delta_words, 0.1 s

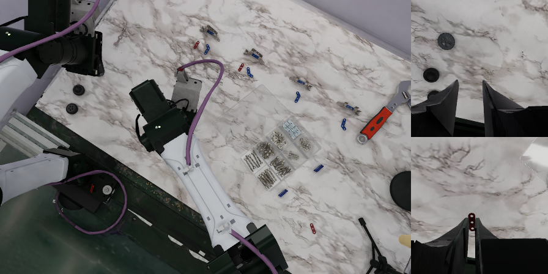R -70 696 144, 10 93 36, 96 0 -27, 8. L -288 647 308, 11 89 45, 97 0 -22, 29. Camera 770, -1 98 19, 100 1 0

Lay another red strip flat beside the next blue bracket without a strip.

R right 49 up 4 away 21 tipaway 2 cw 2 tipright 2 close 8 L right 0 open 1
